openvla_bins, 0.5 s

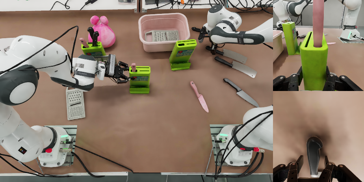R 566 -294 1170, 38 45 81, 40 -87 30, 52. L -23 -97 984, 94 12 31, -2 95 -32, 49. Camera 1035, -1 -32 -95

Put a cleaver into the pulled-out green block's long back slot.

127 128 129 128 128 128 35 128 128 128 128 128 128 27
